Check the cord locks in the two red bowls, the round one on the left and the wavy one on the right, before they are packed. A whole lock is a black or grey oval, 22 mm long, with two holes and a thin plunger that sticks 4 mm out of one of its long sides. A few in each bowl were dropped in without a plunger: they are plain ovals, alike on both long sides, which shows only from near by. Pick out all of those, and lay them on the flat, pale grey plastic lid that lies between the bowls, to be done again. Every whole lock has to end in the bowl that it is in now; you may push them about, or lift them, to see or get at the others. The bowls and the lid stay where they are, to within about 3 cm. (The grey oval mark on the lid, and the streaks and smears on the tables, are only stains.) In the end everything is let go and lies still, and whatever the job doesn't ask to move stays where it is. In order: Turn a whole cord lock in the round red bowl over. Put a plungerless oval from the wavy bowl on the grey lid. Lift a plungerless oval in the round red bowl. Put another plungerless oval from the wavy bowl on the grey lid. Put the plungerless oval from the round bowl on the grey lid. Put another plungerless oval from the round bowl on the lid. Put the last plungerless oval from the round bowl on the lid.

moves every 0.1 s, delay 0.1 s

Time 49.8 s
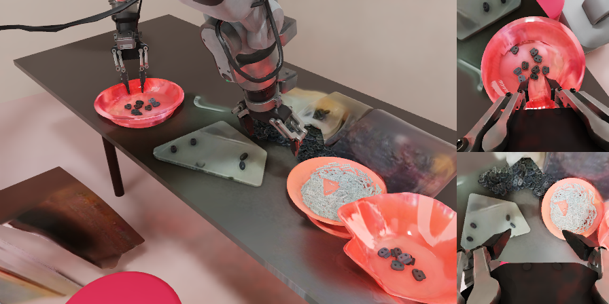C537 R525617412522594526577500436100e475486331 L443633492505594465401499483029e376507483

L505502501501518499500e508519498
L504502501500517500500e507521499
L508501498498517499500
L506501500500517499500
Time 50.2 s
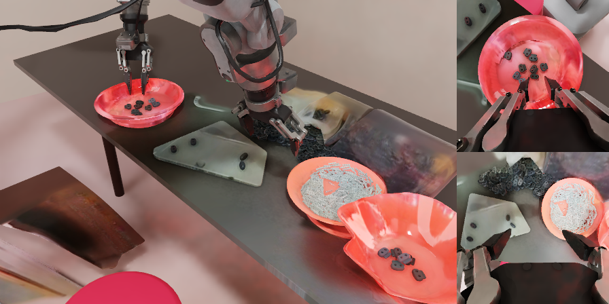C537 R525617412522594526577500436100e475486331 L443633492496594465401500511029e380514482

L505501501501517500500
L505507495499509499500
L509513489497503497500e491532503
L503513491
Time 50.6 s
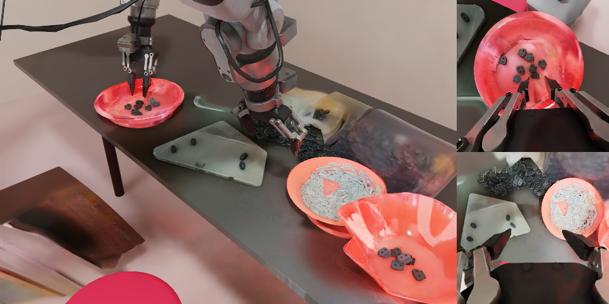C537 R525617412522594526577500436100e475486331 L444636493489594468404499529029e380525483

L502510493
L501505497499500499481
L501502498500500500481
L500501498500499500487e502498499
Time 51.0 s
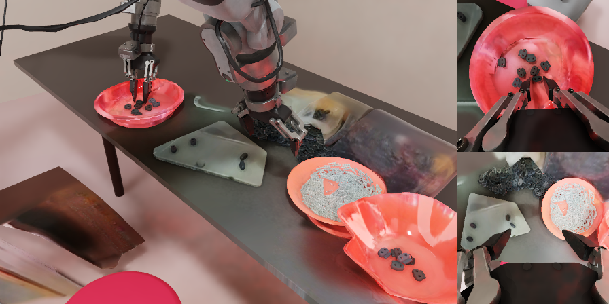C537 R525617412522594526577500436100e475486331 L445639491490594467405500530023e379529483

L500501499500500500491
L499501499500501500491
L499501499500500500491
L500491499
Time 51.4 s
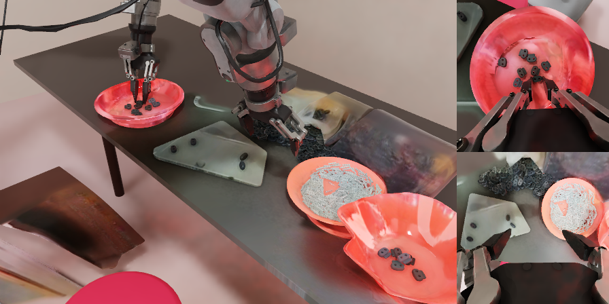C537 R525617412522594526577500436100e475486331 L445639491490594467404500529021e379528483

L500482499
L502475501
L503475501
L503484500
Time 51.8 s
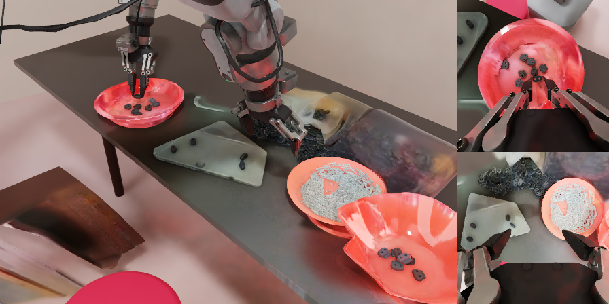C537 R525617412522594526577500436100e475486331 L444633491489594467404499529021e377525484

L502493500
L501498501
L501498501
L501498501
